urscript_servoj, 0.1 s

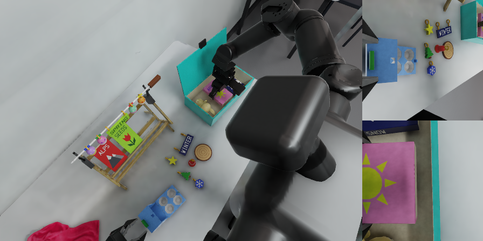R joints 92 -121 -41 -82 47 -32 21, 334 -422 53, 0 0 -100, 15 99 0, 91. L joints 18 79 -22 -93 24 -30 -60, 238 324 164, -13 -74 -66, -99 17 0, 47. Camera 135 202 989, 26 -35 -90, -81 -58 0
servoj([1.6098, -2.1051, -0.7138, -1.4388, 0.8285, -0.5498, 0.3671]) # right
rq_move(37) # right
servoj([0.3152, 1.3812, -0.3908, -1.6158, 0.4128, -0.5295, -1.0446]) # left
rq_move(143) # left

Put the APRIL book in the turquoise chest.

servoj([1.7189, -2.1936, -0.7138, -1.3245, 0.8250, -0.4970, 0.2959]) # right
rq_move(61) # right
rq_move(142) # left
